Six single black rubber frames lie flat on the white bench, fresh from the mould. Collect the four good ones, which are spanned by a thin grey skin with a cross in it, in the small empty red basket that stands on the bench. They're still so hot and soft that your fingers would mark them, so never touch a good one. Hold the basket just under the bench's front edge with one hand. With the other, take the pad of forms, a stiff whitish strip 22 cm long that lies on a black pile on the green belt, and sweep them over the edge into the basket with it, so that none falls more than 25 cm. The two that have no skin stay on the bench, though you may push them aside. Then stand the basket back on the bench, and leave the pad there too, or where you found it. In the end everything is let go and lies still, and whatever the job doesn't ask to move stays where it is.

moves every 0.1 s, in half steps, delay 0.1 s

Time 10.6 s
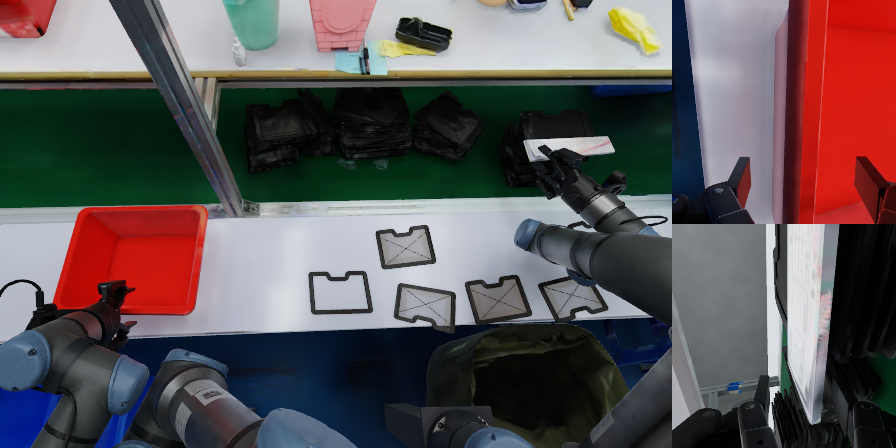C568 R632695380460525588505597475044 L393716287498590543496457590070

R498500506 L502506502
R498498508 L502506502
R498500508 L500506502
R498500506 L500506502
R498500506 L500506502
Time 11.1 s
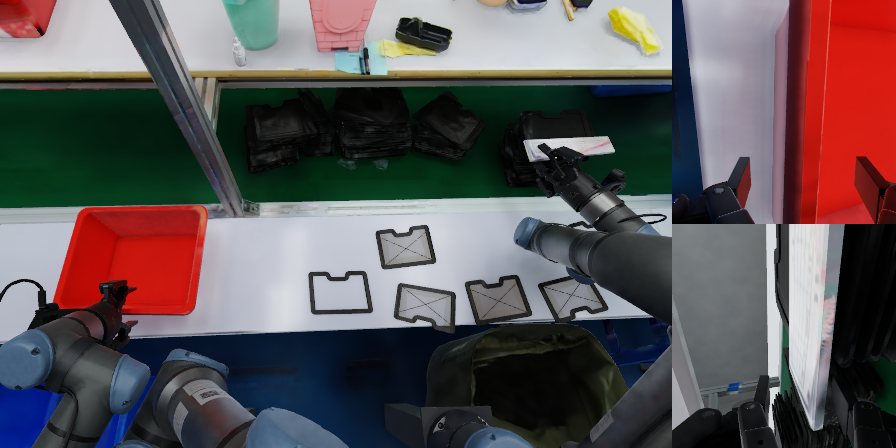C568 R632695382460525588505597475044 L393718288498590543496457590070

R500498506 L502506502
R500498506 L500504502
R500500504
hold
hold
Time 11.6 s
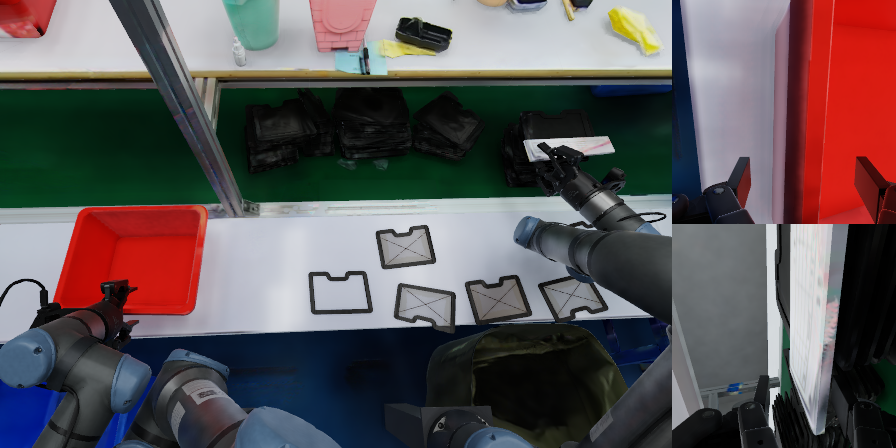C568 R632695382460525588505597475044 L393719288498591542496457590070

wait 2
R500498500500500500460 L500500500500500500460
R500500500500500500460 L500500500500500500460
R500500500500500500460 L500500500500500500460
R500498500500500500471 L500500500500500500460
R500498500500500500486 L500500500500500500463
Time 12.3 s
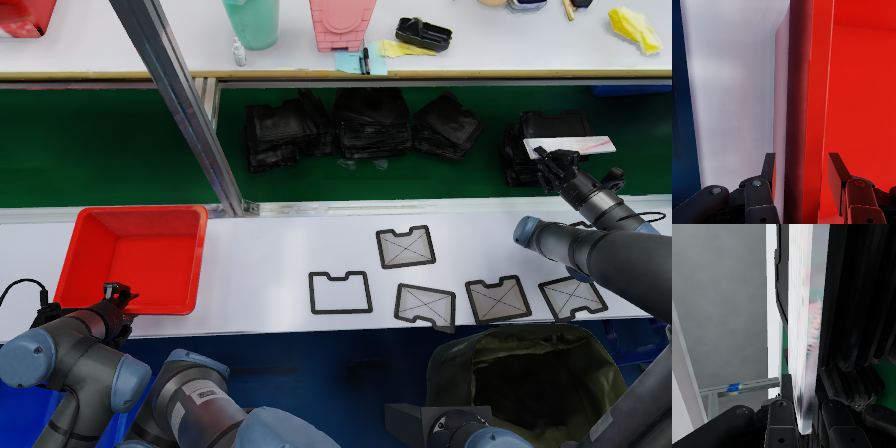C568 R632695383460525588505597475011 L393719288498591542496457590033

R500500500500500500492 L500500500500500500471
R500500500500500500492 L500500500500500500483
R500500500500500500492 L500500500500500500485
L500500500500500500485
L500500500500500500485
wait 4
R500478494 L500460492
R499454488 L501420484
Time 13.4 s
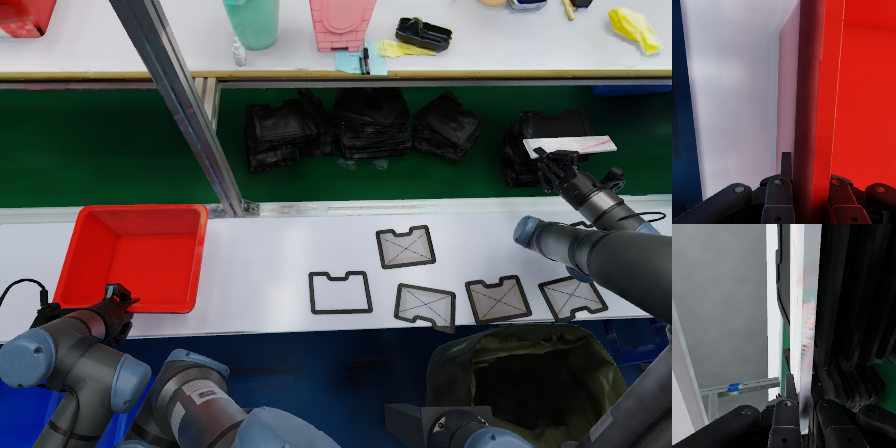C568 R632695383460525588505597475009 L393718288498591542496458591015

R488442463486508505492 L519410473492490500490
R479450443474514509492 L544436468484480497490
R469454431465520512492 L560454463478472495490
R469454433467520513492 L558454463478472495490
R465454434467520513492 L558454461476474495490
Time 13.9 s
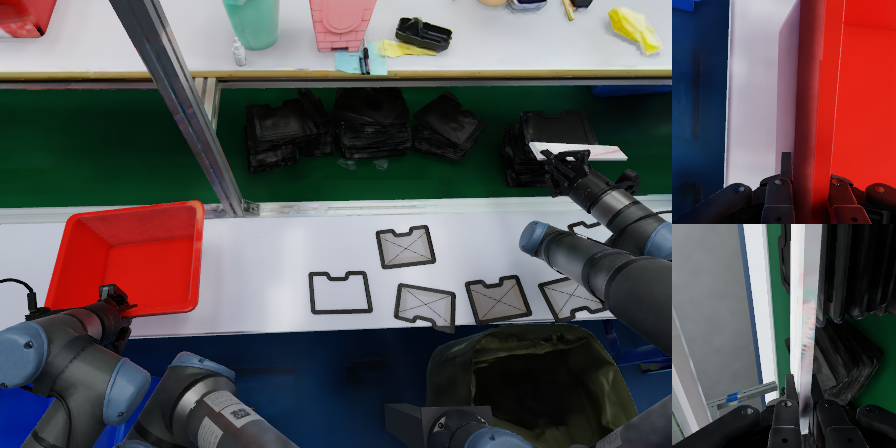C568 R628684372466537587497591460009 L401703281496594532483467593015

R463454434467520513492 L560454461476474495490
R450456446467518513492 L560454463476474495490
R442456457469518513492 L560454463478472495490
R434456465471516511492 L560454463478474495490
R434456463471516511492 L560452463478474497490
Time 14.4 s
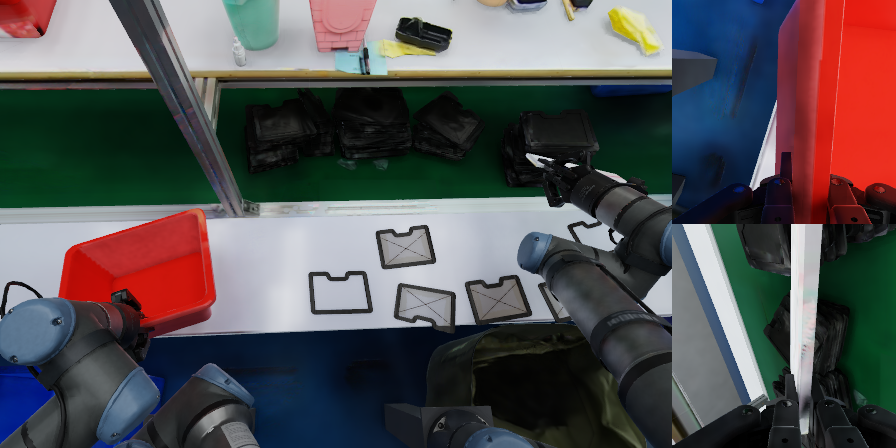C568 R619675361473554580482579441009 L413694273495599515464484592015

R434456463471516511492 L563452473486486499490
R434456463471516511492 L567454483496496500490
R434454465473516511492 L571454489504502500490
R434452465473516511492 L570454491506502502490
R434454465471518511492 L571452489506502502490
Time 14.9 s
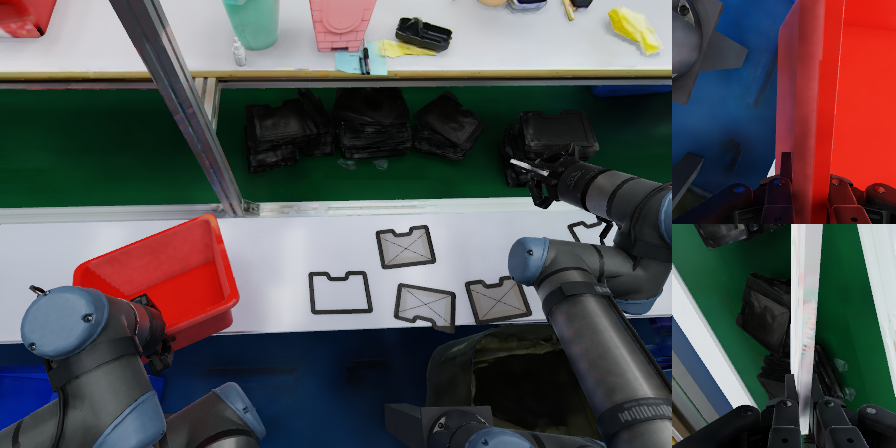C568 R602664352478571567466559427009 L430682267495600506455492589015

R434454465471518511492 L569454489506504502490
R432454465471516511492 L569452489
R432454465471516511492 L569454489504502502490
R432452465471516511492 L569454489504502502490
R434454465471518511492 L569454489504502502490
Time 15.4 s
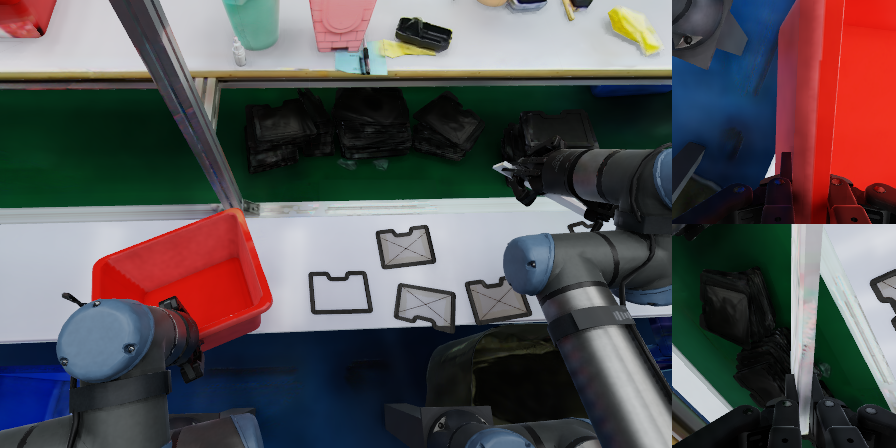C568 R588655344480582554453540421009 L445673265494599509457489589015

R434454463473516511492 L570454491504504502490
R434454463473516511492 L570454491504502502490
R434454463471516511492 L570454491506504502490
R434454465471518511492 L568452491506502502490
R432454465471516511492 L569454489506504502490
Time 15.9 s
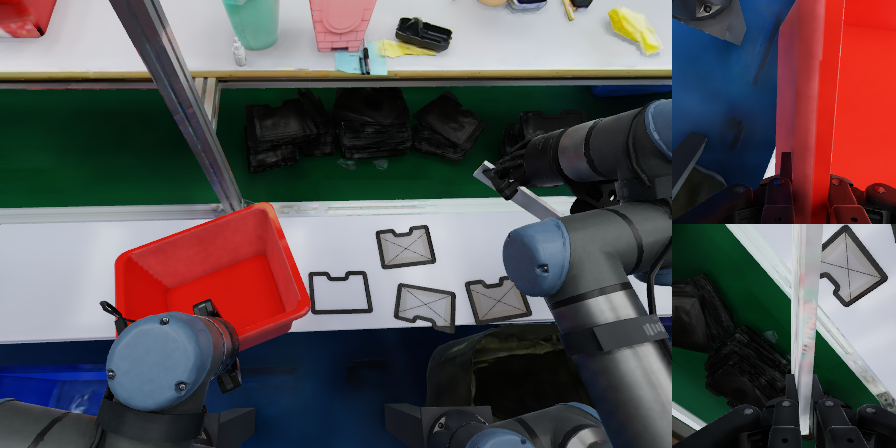C568 R573644336479590537439517422009 L461663262493599513459485590015

R432454465471516513492 L568454491
R457472478482510507492 L544470494
R482490491492506504492 L518486499
hold
hold
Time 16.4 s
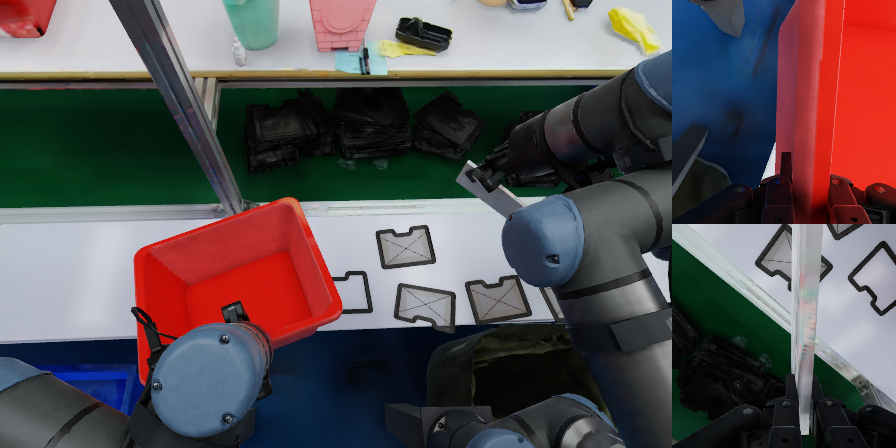C568 R561637330475594523431500427009 L473655261492598515461483590015

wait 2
L504504498
L514514497502502502490
L532530491502504504490
L549548486502508506490
L563562475504510506490
L574576463506512506490
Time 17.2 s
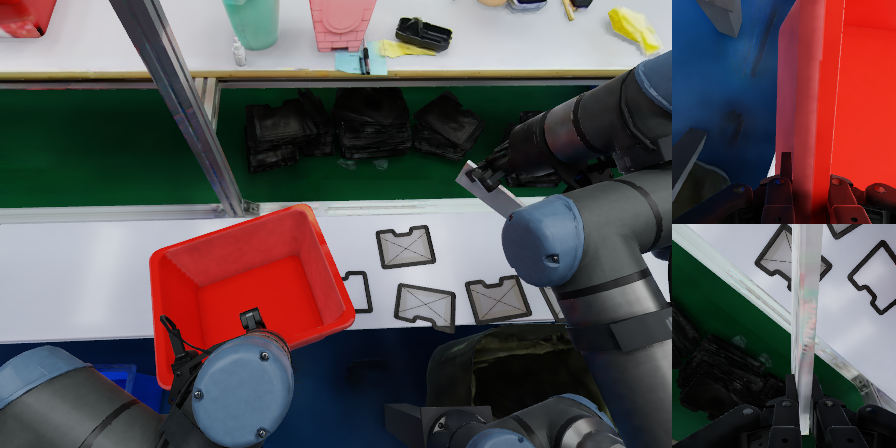C568 R561637330475594523431500428009 L479660259490598517464480591015

L580584448508514506490
L583592432510516506490
L580598414512516507490
L573600399514516505490
L559600391514516503490
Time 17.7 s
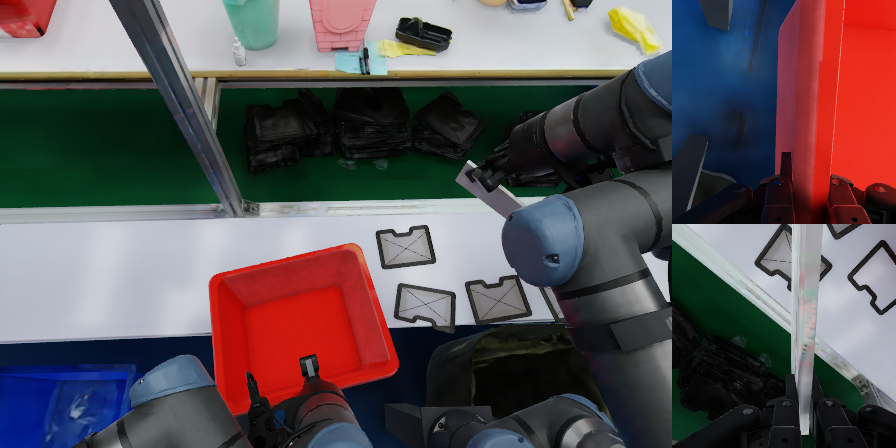C568 R561637330475594523431500428009 L497680244488596526476472593015

L545594386514518501490
L529590385514516501490
L517580391514516499490
L504570404512514497490
L498556420510512494490
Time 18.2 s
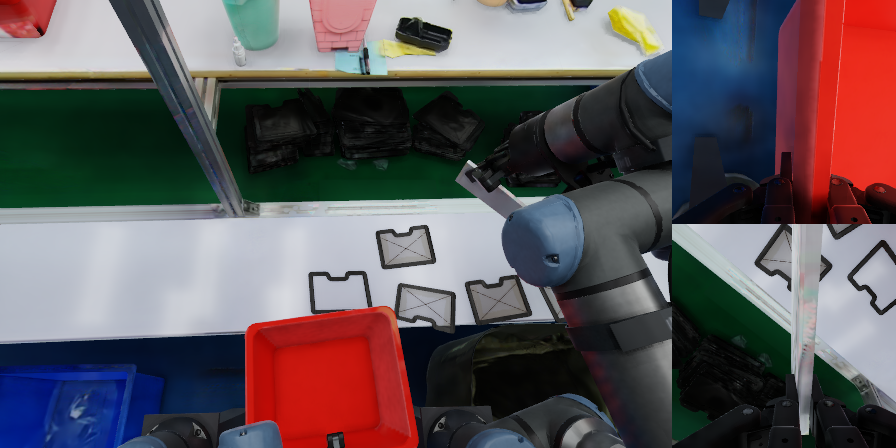C568 R561637330475594523431500428009 L505701219492592538488461591015

L495542440508508496490
L496526462506506498490
L497512486
L498504496
hold
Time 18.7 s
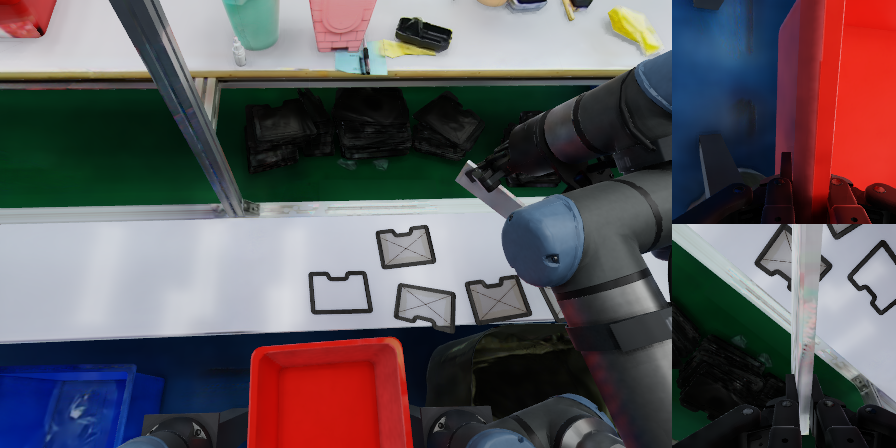C568 R561637330475594523431500428009 L505708209496590543492457590015

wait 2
L502508500
L510528500
L522558501
L528588501
L528612501
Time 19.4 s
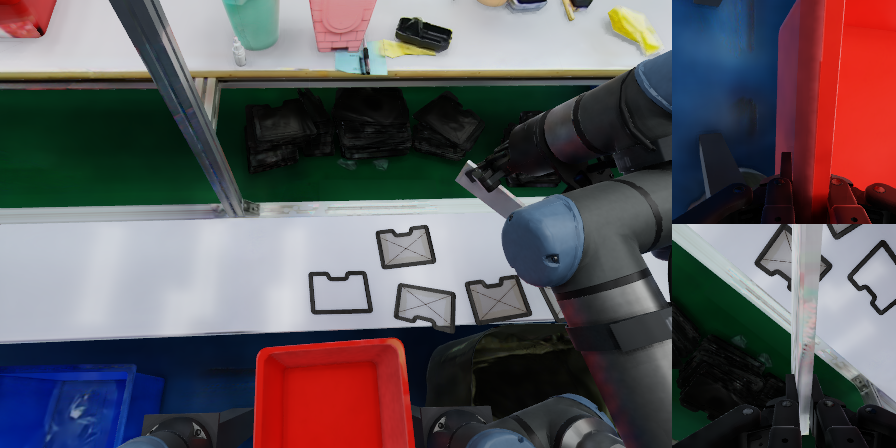C568 R561637330475594523431500428009 L508714209496590543492457590015

L520628501
L510634500
L496632500
L486626499
L478612499
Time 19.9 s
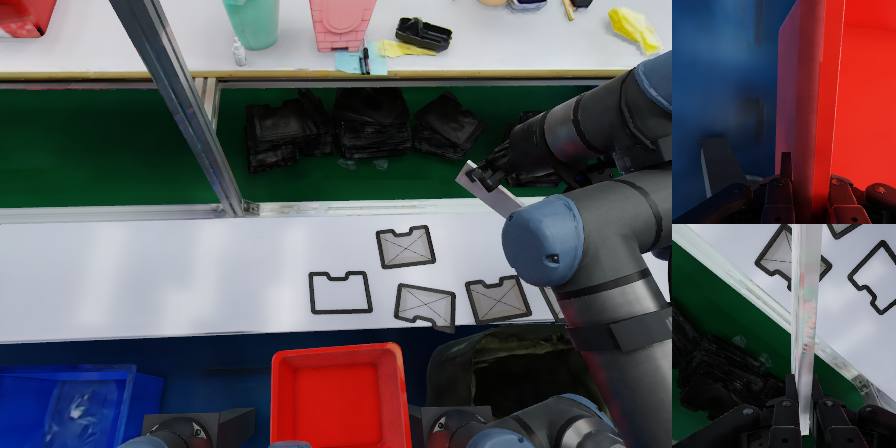C568 R561637330475594523431500428009 L511743209496590543492457590015

L474592499
L474568499
L482542499
L490518500
L496504500
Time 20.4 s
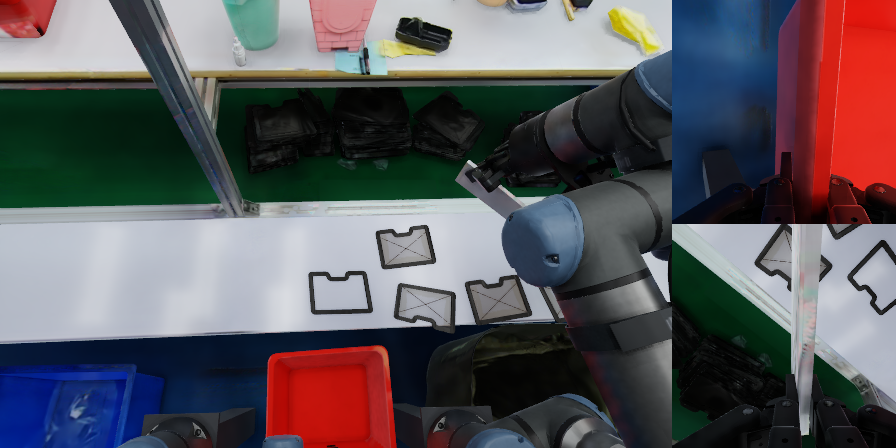C568 R561637330475594523431500428009 L506760209496590543492457590015

hold
hold
hold
L532502534
L587502600
L606500633
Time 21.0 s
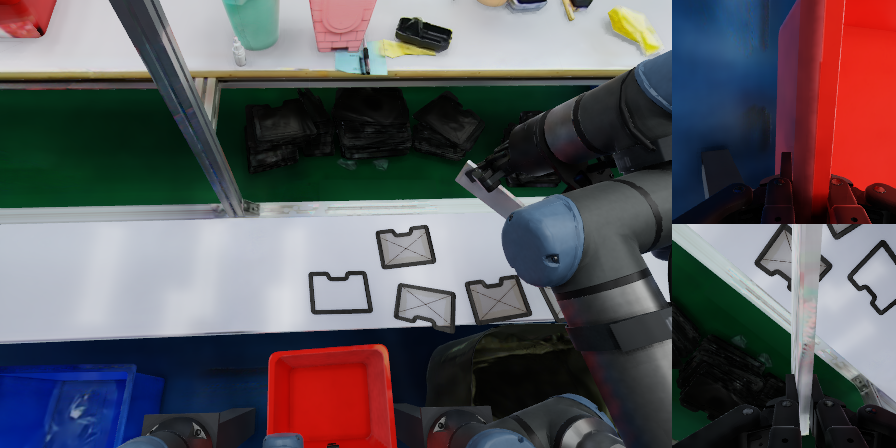C568 R561637330475594523431500428009 L507760210496590543492457590015

L564500591
L517500529
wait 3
R496508506
R485532517500506498492
R468568533498514498492
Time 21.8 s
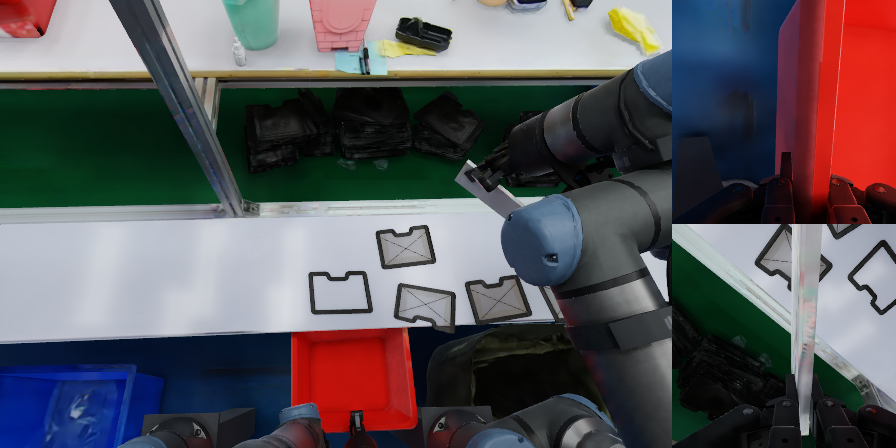C568 R561637330475594523431500428009 L520760227496590543492457590015

R452604546496522498492
R440632549496528498492
R430654547498532496492
R424672535498536496492
R425680523500538498492
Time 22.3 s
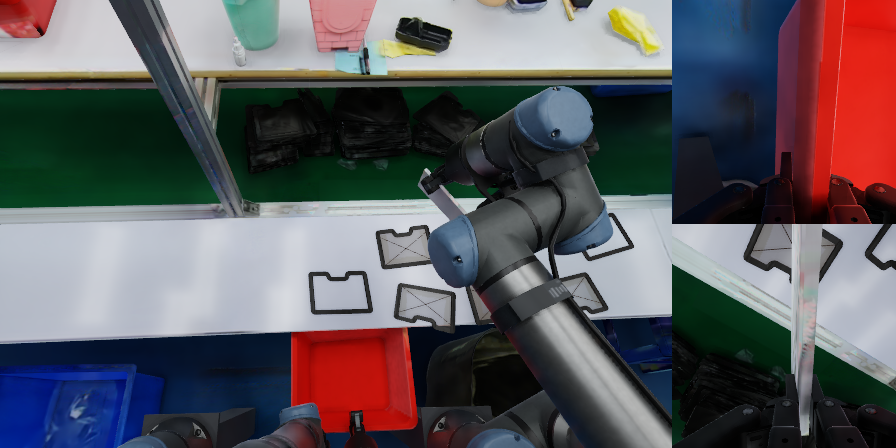C568 R549665340482595526418500443009 L520760227496590543492457590015

R430680505502540498492
R436672489506540500492
R447658476506540500492
R462638466508536502492
R474616463508532502492
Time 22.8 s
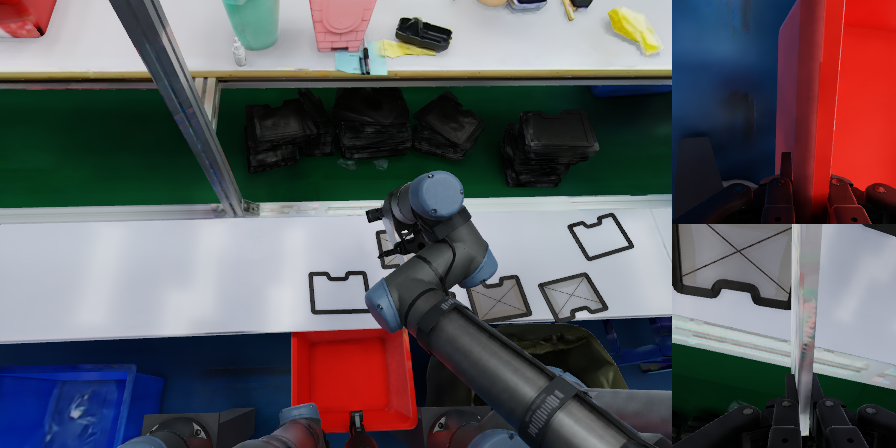C568 R534704340492594532404501472009 L520760227496590543492457590015

R482590465508526504492
R489564471506520504492
R495538482504512502492
R498516492
R498504498
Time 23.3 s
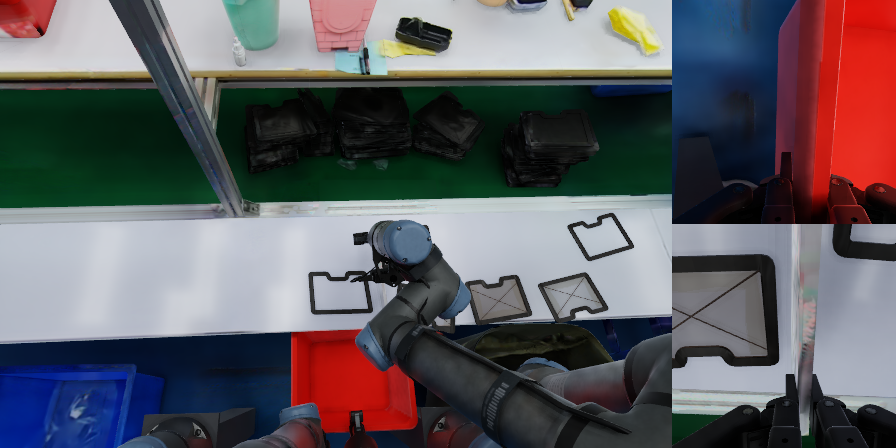C568 R532721333496592538401500489009 L520760227496590543492457590015

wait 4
R498502500
R500504500
R500506500
R500506500
R500506500
